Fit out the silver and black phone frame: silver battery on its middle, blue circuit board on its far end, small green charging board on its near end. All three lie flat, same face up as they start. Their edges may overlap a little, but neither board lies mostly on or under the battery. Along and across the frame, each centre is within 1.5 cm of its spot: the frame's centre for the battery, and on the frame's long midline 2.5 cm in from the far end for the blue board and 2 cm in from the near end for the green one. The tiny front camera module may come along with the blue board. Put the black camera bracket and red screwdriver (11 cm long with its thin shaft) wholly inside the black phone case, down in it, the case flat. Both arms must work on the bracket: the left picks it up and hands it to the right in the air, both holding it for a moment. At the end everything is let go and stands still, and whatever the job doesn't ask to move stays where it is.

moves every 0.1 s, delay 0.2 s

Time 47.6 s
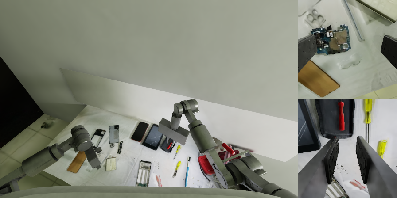C544 R537709360500600500584500445022e575642295 L422723339500600500558500418083e372651281 E500543

L494513501
L499507500
hold
hold
hold
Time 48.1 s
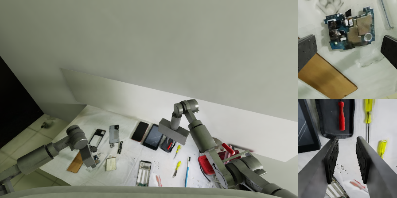C544 R537709360500600500584500445022e575642295 L415728342500600500554500416083e367649281 E500543

L501501500
L502502500500501500500
L502502500500502500500
L501502500
L502502500
L502502500501501500500
L502502500
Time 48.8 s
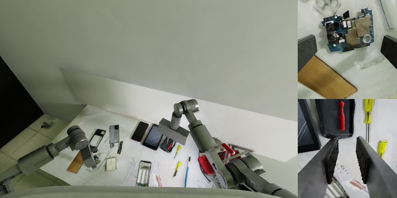C544 R537709360500600500584500445022e575642295 L416729342500600500552500415083e368649281 E500543

L502502500
L501502500
L500502500
L500503500
L500503500
